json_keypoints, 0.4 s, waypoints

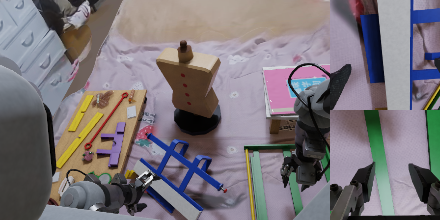R 364 -347 65, -21 9 -97, 8 99 8, 47. L 301 78 77, 44 -30 -85, 70 -47 53, 100. Camera 1 -193 860, 61 29 -74, 19 -96 -22
{"right": {"points": [389.0, -358.2, 181.5, 361.4, -380.7, 62.1, 367.0, -313.9, 67.2]}, "left": {"points": [248.1, 113.5, 178.4, 343.8, 49.7, 109.0, 259.1, 106.3, 44.8]}}

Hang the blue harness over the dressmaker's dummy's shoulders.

{"right": {"points": [397.2, -360.3, 182.1, 368.5, -393.1, 65.4, 366.3, -326.2, 66.4]}, "left": {"points": [248.1, 113.7, 178.4, 343.8, 49.9, 109.2, 259.2, 106.5, 44.8]}}
